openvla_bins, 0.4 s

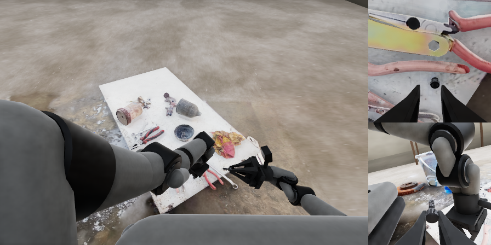R 172 167 642, -99 -12 -9, -1 -54 84, 13. L 44 230 809, -2 69 72, 74 50 -46, 24. Base. Camera 767, 1 -71 -71

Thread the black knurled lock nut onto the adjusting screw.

128 128 128 128 128 128 0 127 135 134 127 128 129 73 128 128 128
